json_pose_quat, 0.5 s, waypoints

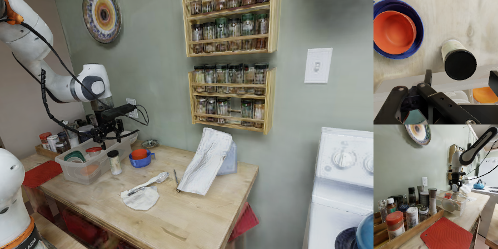R 446 158 137, -2 -1 -100, -100 3 2, 76. Camera -72 -591 524, 78 52 -35, 52 -85 -8
{"arm": {"position": [0.446, 0.158, 0.137], "rotation": [0.011, 0.698, -0.716, -0.002], "gripper": 0.076}}

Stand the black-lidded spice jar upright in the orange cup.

{"arm": {"position": [0.439, 0.155, 0.091], "rotation": [0.000, 0.748, -0.664, -0.001]}}
